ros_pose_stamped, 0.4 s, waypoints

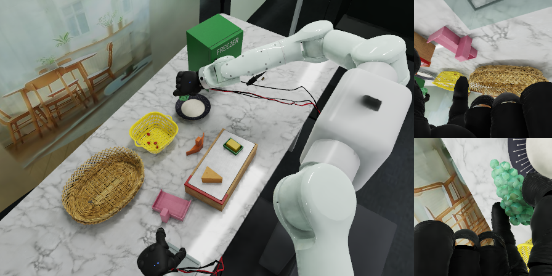R 598 -159 108, 21 -14 -97, -88 -46 -12, 32, tips 1 -119 200, 0 -164 191, -9 -130 105, 7 -131 92, 23 -123 99. L 263 374 134, 0 -59 -81, 100 0 0, 56, tips -42 108 208, -43 183 193, -21 130 100, -12 126 86, 11 123 92. Camera 24 545 1079, 32 -48 -82, -83 -55 0
right_pose: {position: {x: 0.5979, y: -0.1586, z: 0.1081}, orientation: {x: 0.846, y: -0.518, z: 0.126, w: 0.004}}
right_gripper: {position: 0.0320}
right_thumb: {thumb_x: 0.0013, thumb_y: -0.1194, thumb_z: 0.2004}
right_index: {index_x: 0.0001, index_y: -0.1636, index_z: 0.1907}
right_middle: {middle_x: -0.0095, middle_y: -0.1302, middle_z: 0.1055}
right_ring: {ring_x: 0.0068, ring_y: -0.1312, ring_z: 0.0925}
right_little: {little_x: 0.0233, little_y: -0.1232, little_z: 0.0991}
left_pose: {position: {x: 0.2630, y: 0.3735, z: 0.1343}, orientation: {x: 0.670, y: 0.673, z: -0.220, w: 0.221}}
left_gripper: {position: 0.0560}
left_thumb: {thumb_x: -0.0417, thumb_y: 0.1082, thumb_z: 0.2084}
left_index: {index_x: -0.0426, index_y: 0.1829, index_z: 0.1929}
left_middle: {middle_x: -0.0207, middle_y: 0.1295, middle_z: 0.0998}
left_ring: {ring_x: -0.0117, ring_y: 0.1257, ring_z: 0.0856}
left_little: {little_x: 0.0108, little_y: 0.1226, little_z: 0.0920}

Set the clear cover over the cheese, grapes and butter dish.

right_pose: {position: {x: 0.5980, y: -0.1582, z: 0.1077}, orientation: {x: 0.846, y: -0.517, z: 0.127, w: 0.004}}
right_gripper: {position: 0.0137}
right_thumb: {thumb_x: 0.0006, thumb_y: -0.1201, thumb_z: 0.2004}
right_index: {index_x: -0.0001, index_y: -0.1641, index_z: 0.1909}
left_pose: {position: {x: 0.2437, y: 0.4208, z: 0.1243}, orientation: {x: 0.682, y: 0.668, z: -0.213, w: 0.207}}
left_gripper: {position: 0.0551}
